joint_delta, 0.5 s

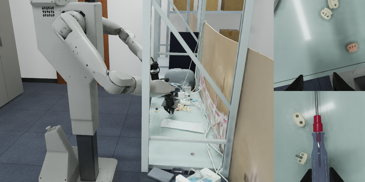R joints -46 -26 75 71 -25 -41 31, 613 7 36, 14 39 -91, 93 -36 -1, 19. L joints 58 57 -93 -102 113 40 -45, 510 229 101, 19 -5 -98, -26 -97 -1, 33. Torso joints -172. Base. Camera 541 -1618 782, -10 93 -34, 99 10 0

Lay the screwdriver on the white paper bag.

R592474355572413380313487 L500500500500500500500499 B500500500
